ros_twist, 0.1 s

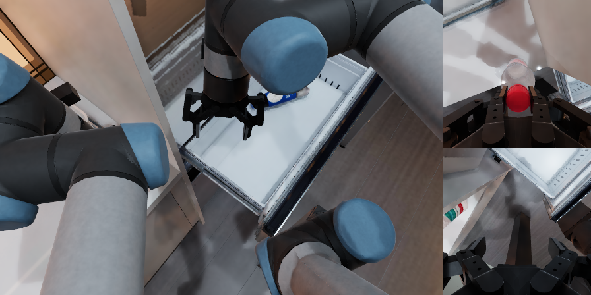R 316 -221 564, -10 26 -96, -81 -59 -7, 85. L 475 -40 523, -3 -10 -99, -34 -94 10, 27. Camera 146 -20 1057, 28 -33 -90, -78 -62 -2

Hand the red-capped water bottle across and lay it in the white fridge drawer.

right_twist: {linear: {x: -0.029, y: 0.073, z: -0.075}, angular: {x: 0.68, y: 0.25, z: -0.72}}
right_gripper: {position: 0.085}
left_twist: {linear: {x: -0.223, y: 0.056, z: -0.002}, angular: {x: -0.92, y: 0.16, z: 0.32}}
left_gripper: {position: 0.000}
